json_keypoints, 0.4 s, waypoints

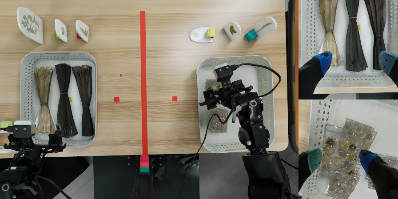R 324 -249 89, 22 10 -97, 29 -96 -3, 54. L 226 295 154, 57 -2 -82, -2 -100 1, 70. Camera 302 -13 855, 0 -1 -100, -3 -100 1
{"right": {"points": [297.6, -260.9, 205.9, 313.5, -214.0, 90.5, 335.1, -284.7, 88.4]}, "left": {"points": [157.0, 297.2, 251.8, 224.8, 250.3, 153.8, 226.7, 339.9, 153.2]}}

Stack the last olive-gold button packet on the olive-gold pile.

{"right": {"points": [303.8, -279.9, 187.5, 325.8, -252.2, 71.5, 335.6, -285.5, 70.7]}, "left": {"points": [158.5, 297.5, 253.0, 225.2, 250.6, 154.2, 226.8, 340.3, 153.4]}}
